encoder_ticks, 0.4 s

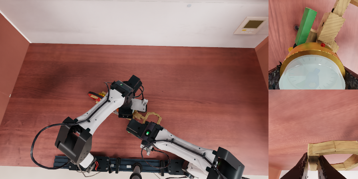R joints 60 85 55 -62 27 -95, 178 -83 109, 36 -25 -90, 41 91 -8, 14. L joints -33 102 78 -67 4 60, 267 61 119, -3 -7 -100, -100 6 3, 79. Camera 47 17 934, 38 2 -93, 4 -100 -1
2735,3020,2669,1345,2350,970,14,1673,3204,2937,1291,2093,2736,79

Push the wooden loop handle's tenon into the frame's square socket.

2735,3046,2691,1355,2350,971,0,1673,3204,2937,1291,2093,2736,37
